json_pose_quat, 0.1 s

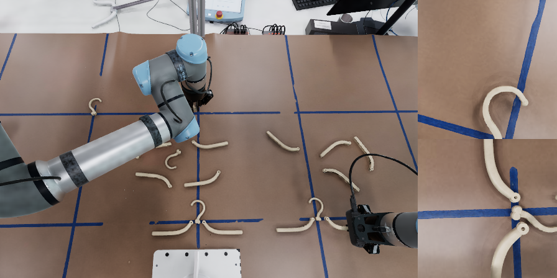R 168 -485 44, 0 0 -100, 100 -5 0, 11. L 601 -1 41, 0 1 -100, 25 -97 -1, 17. Camera 190 -22 798, 36 -3 -93, -3 -100 2
{"right": {"position": [0.168, -0.485, 0.044], "rotation": [0.001, -0.724, -0.690, -0.002], "gripper": 0.011}, "left": {"position": [0.601, -0.001, 0.041], "rotation": [0.005, -0.992, -0.125, 0.001], "gripper": 0.017}}

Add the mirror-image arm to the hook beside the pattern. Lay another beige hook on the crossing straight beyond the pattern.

{"right": {"position": [0.167, -0.487, 0.042], "rotation": [0.000, -0.724, -0.690, -0.001], "gripper": 0.000}, "left": {"position": [0.602, -0.005, 0.040], "gripper": 0.000}}
